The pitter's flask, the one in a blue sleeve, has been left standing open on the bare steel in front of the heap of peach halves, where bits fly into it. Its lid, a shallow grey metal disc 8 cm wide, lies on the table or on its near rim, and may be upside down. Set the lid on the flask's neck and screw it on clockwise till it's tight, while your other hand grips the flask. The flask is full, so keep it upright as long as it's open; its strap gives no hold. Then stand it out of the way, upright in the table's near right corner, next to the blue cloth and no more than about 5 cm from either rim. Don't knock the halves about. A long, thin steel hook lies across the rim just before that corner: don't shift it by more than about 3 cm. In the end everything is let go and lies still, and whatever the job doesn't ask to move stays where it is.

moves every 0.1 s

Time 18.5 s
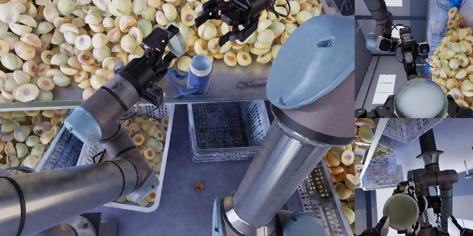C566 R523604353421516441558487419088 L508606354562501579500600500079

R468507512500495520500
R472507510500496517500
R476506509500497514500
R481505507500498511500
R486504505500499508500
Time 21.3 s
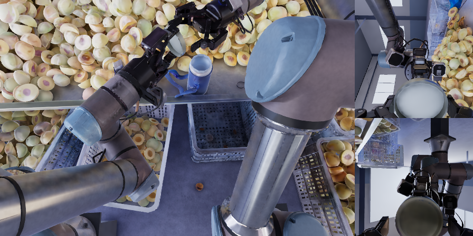C566 R507606352422500438562500422088 L508606354562501579500600500079

R495499495
R496499496
R496499496
R496499496
R497499496
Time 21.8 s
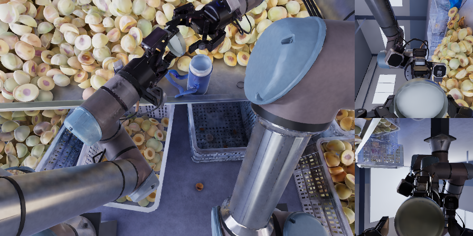C566 R506606351422500438562500422088 L508606354562501579500600500079

R497499496
R497499496
R497499497
R497499497
R497499497
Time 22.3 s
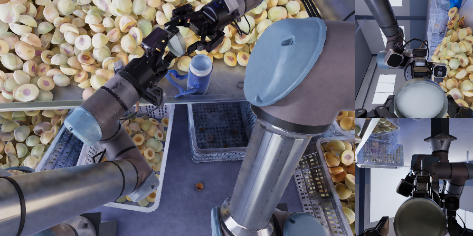C566 R505606350422500438562500422088 L508606354562501579500600500079

R497499496
R497499497
R498499497500500500460
R499499498500500500460
R499499499500500500460
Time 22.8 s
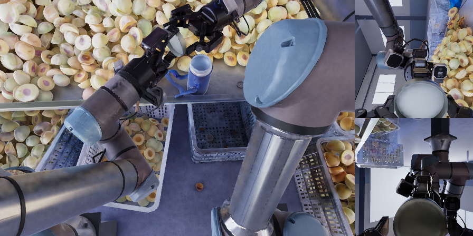C566 R504606350422500437563500422083 L508606354562501579500600500079

hold
R499499500500500500460
R499499500500500500460
R499499500500500500460
hold
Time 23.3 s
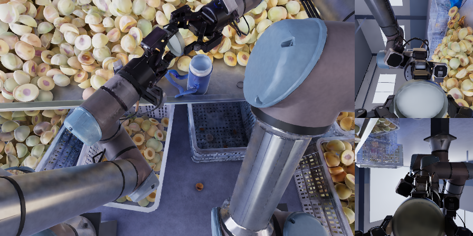C566 R504606350422500437563500422078 L508606354562500579500600500079

L501500499500500500514
L501500499500500500509
L501500499500500500509
L501500499500500500509
R504500503 L501500499500501500509
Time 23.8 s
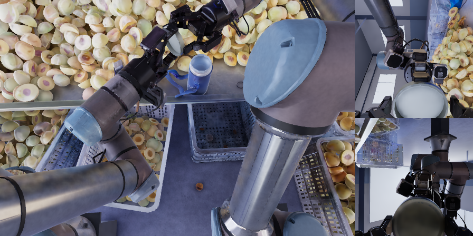C566 R504606350422500437563500422078 L509606354562500579500600500088

R510500507
R514500511
R516500513
R517502513504499496490 L500506501496499496500
R516505513508499492490 L502512501492499491500
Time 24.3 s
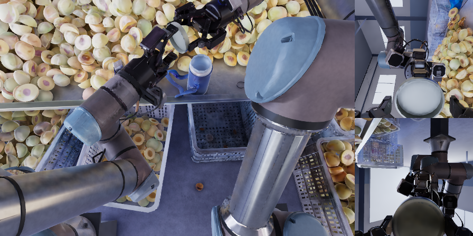C566 R507606352422501437563500422078 L508606354562500578501600499087

R516507512512498488490 L503517501489498488500
R516509512515498485490 L504522501486498485500
R516509512517498484490 L505524501485498484500
R516509512517498484490 L505523501484498483500
R515510512517498484490 L505524501484499483500
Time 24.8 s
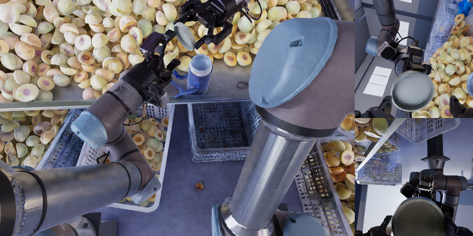C566 R512609356425521437565502424078 L509612354561502579516598485087

R515510512517498483490 L505524501484499483500
R515511512516498483490 L505524501484499483500
R515512511517498483490 L505525501484498483500
R514513511517498483490 L505525502483498483500
R513513510517498483490 L505524502484498483500
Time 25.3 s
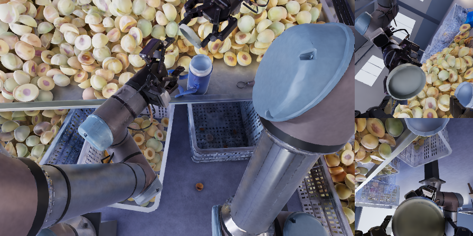C566 R516613359432542440567503426078 L510619354560505580531591471087

R513513510517498483490 L506524502484498483500
R512513510517498483490 L506524502484498483500
R512513510516498483490 L506524502484498483500
R512515510517498483490 L506524502484498483500
R512516510517498483490 L506524502483499482500
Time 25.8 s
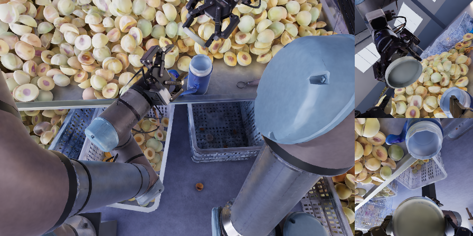C566 R520617362442563448569503428078 L512626355560508580546577457087

R512516509517498484490 L506523502484499483500
R511516509517498483490 L507523502484499483500
R511516508517498483490 L506523503484498483500
R510516508516498484490 L506522503484498483500
R510517508517498483490 L506522503484498483500
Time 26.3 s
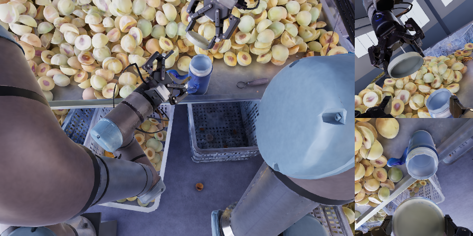C566 R523623365458581460572503430078 L514633356560512579560558445087

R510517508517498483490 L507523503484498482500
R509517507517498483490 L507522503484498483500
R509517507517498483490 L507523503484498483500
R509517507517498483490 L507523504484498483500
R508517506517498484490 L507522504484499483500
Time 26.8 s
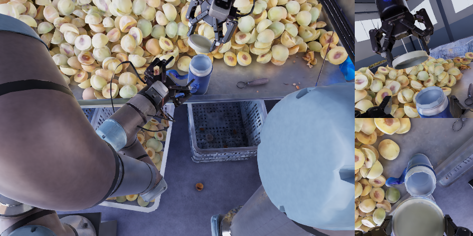C566 R526628367473592473574502432078 L515639356561514578569538439087

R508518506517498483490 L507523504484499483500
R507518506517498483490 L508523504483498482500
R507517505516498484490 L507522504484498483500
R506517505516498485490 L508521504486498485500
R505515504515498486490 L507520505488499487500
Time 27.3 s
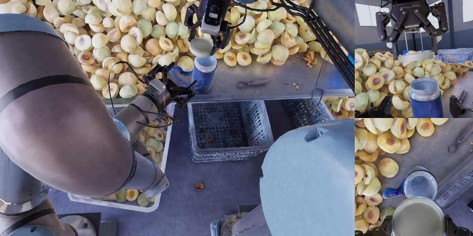C566 R528633369490599488575500434078 L517646357562516576575515435087

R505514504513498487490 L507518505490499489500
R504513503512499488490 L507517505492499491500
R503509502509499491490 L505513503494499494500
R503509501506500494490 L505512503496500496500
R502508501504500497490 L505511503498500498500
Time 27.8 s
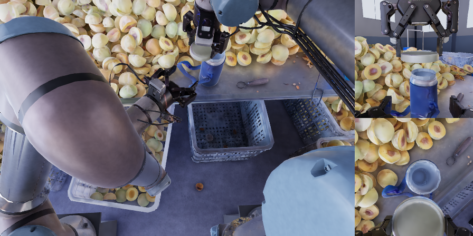C566 R529637370502600500576498435078 L519651359563517575576501435087

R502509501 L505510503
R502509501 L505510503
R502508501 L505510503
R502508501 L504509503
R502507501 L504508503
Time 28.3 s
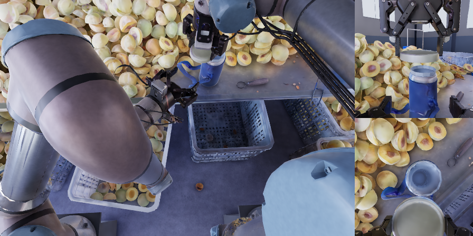C566 R529640370503600502576499435078 L520654360564518575576500435087

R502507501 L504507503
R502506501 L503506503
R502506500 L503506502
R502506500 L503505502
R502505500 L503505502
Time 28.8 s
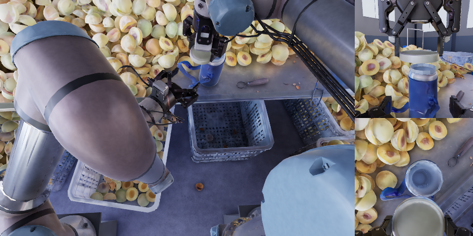C566 R530642370503600502576499435078 L521656360564518575576500435087

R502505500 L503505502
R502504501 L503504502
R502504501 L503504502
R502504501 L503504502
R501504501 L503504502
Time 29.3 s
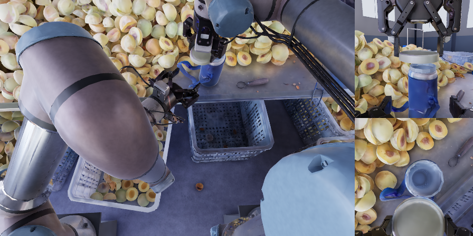C566 R530643370503600502576499435078 L522657361564518575576500435087

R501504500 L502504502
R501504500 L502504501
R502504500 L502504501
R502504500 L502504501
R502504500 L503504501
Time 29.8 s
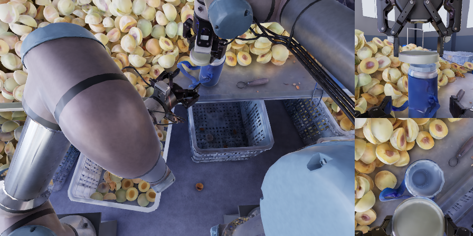C566 R530644370503600502576499435078 L522658361564518575576500435087

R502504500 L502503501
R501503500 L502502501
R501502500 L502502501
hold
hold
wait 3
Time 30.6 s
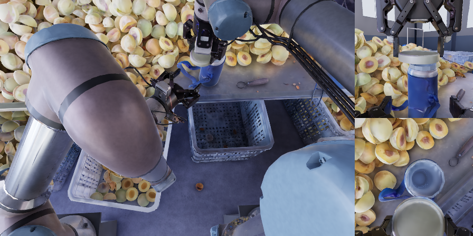C566 R530645370503600502576499435078 L523659362564517575576500435087

hold
R505500504 L504499503
R510499508 L509499507
R514499511 L513499510
R515499514 L515500512
R516499514 L515500513
R515499513 L515500513
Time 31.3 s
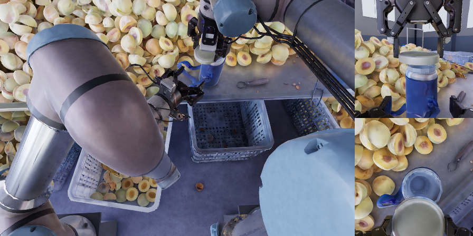C566 R534645373504600502576499435078 L527658364564517575576500435087

R513499511 L513500511
R512499510 L511500511
R510499509 L510500509
R510499509 L509500509
R509499508 L509500508
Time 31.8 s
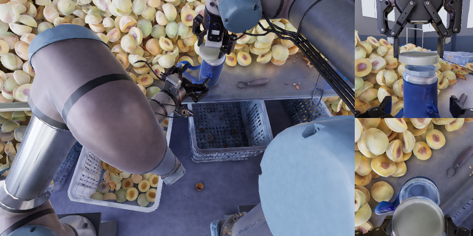C566 R538645376504600502576498435078 L531658367564517575576500435087

R508499507 L508500508
R507499507 L507500507
R506499506 L506500506
R506499506 L506500506
R505499505 L505500505
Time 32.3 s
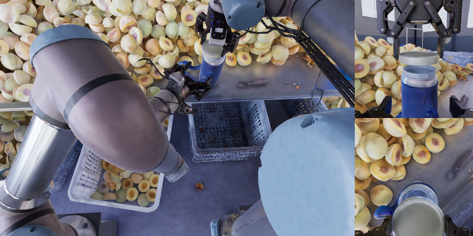C566 R540645378504600502576498435078 L533658369564517575576500435087

R505499505 L505500505
R504499504 L504500504
R504499504 L503500504
R503499503 L503500503
R503499503 L503500503
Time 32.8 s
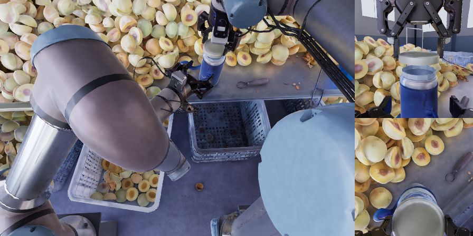C566 R542645379504600502576498435078 L534658370564517575576500435087

R503499503 L503500503
R502499503 L503501503
R502499503 L503501503
R502499503 L502501503
R503499503 L502500503
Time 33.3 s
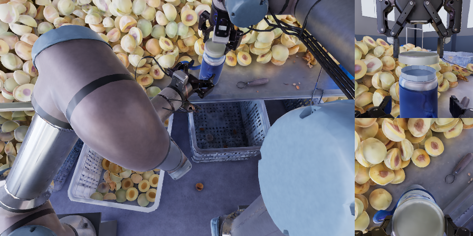C566 R543645380504600502576498435078 L536658371564517575576500435087

R503499503 L502500503
R503499503 L502500503
R502499503 L502500503
R501499502 L501500502
L501500502
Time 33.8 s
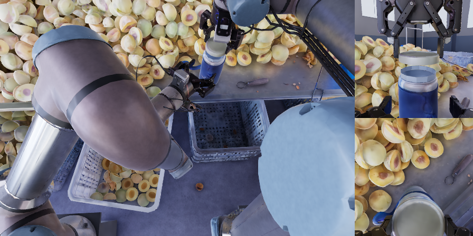C566 R544645381504600502576498435078 L536658371564517575576500435087

hold
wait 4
L503501505
L507502509
L510502513
L511502515
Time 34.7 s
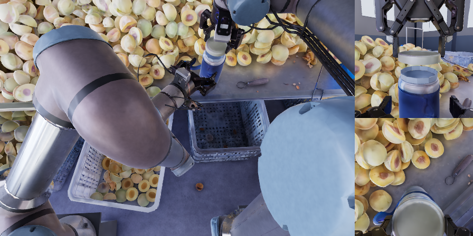C566 R544645381503600502576499435078 L537659373564518575576500435087

R499500499 L511502515
L511502514
L510502513
L509502511
L508502510
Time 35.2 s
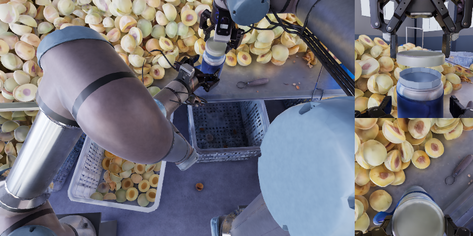C566 R543645381503600502576499435078 L541659378564518575576500435087

L508502509
L507502509
L507502508
L506502507
L505502506
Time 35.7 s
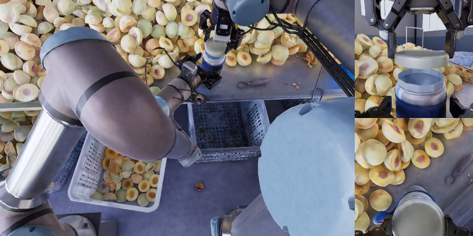C566 R543645380503600502576499435078 L543660380564518575576500435087

R500500500 L505501506
L504501505
L504501505
L504501504
L504501504
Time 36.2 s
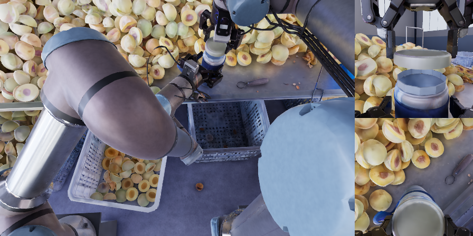C566 R543645380503600502576499435078 L544660382564518575576500435087

L503501503
L503501503
L503501503
L503501503
L503501503
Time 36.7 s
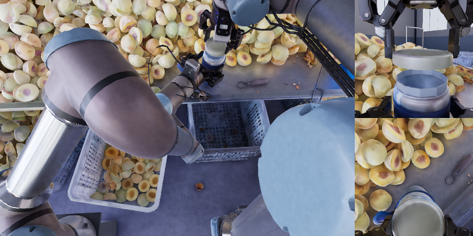C566 R543645380503600502576499435078 L545660383564518575576500435087

L503501503
L503501503
L503501503
L502501502
L501500502500500500460
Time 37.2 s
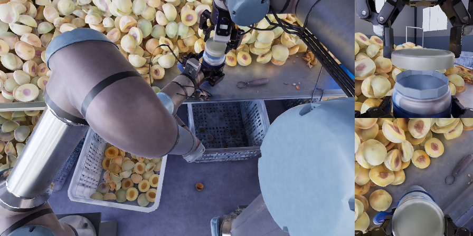C566 R543645380503600502576499435078 L546661384564518575576500435087

L501500501500500500460
L501500500500500500460
hold
L500500500500500500460
L500500500500500500460
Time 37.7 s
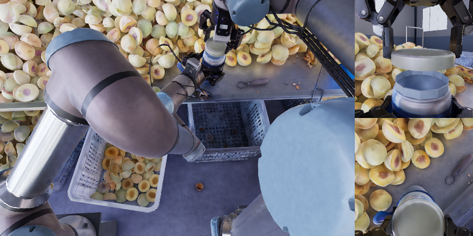C566 R543645380503600502576499435078 L546661384564518575576500435083

L500500500500500500460
hold
R500504500
R500506500
R500509500
R500510500
R500510500
R500510501
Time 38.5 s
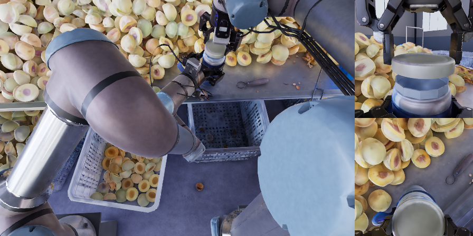C566 R543647380503600502576499435078 L546661384564518575576500435083

R500509501
R500508501
R500507500
R500507500
R500506500
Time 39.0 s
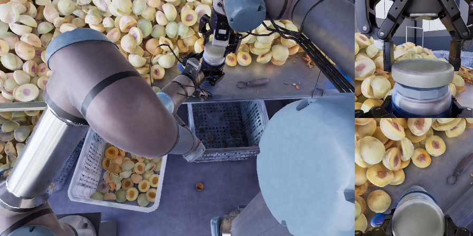C566 R543649380503600502576499435078 L546661384564518575576500435083

R500506500
R500505501
R500505501
R500505501
R500505500
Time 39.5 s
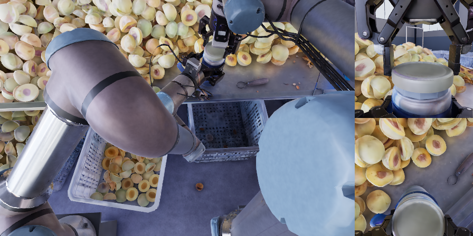C566 R543650381503600502576499435078 L546661384564518575576500435083

R500505500
R500505500
R500505500
R500506500
R500505500
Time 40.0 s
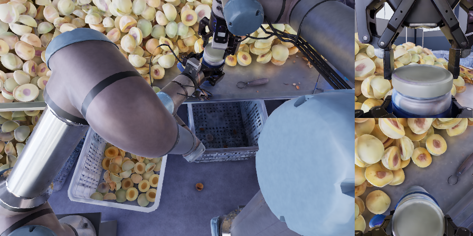C566 R543651381504600502576499435078 L546661384564518575576500435083

R500504500
R500503500
R500502500
hold
hold
